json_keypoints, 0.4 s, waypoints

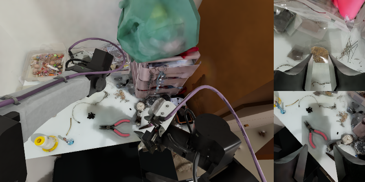R 218 -91 151, 64 67 -38, 72 -70 0, 51. L 443 87 35, 59 36 -73, 47 -88 -5, 30. Camera 122 -27 564, 46 -14 -88, -16 -98 8
{"right": {"points": [140.3, -171.2, 196.4, 192.0, -66.4, 151.4, 243.2, -116.1, 151.1]}, "left": {"points": [372.4, 44.8, 122.3, 454.3, 65.6, 33.6, 430.9, 109.4, 36.2]}}

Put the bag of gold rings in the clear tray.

{"right": {"points": [140.1, -170.9, 196.3, 191.6, -66.0, 151.2, 243.4, -116.4, 150.8]}, "left": {"points": [374.6, 43.3, 133.3, 454.7, 73.2, 47.9, 441.4, 97.4, 48.4]}}
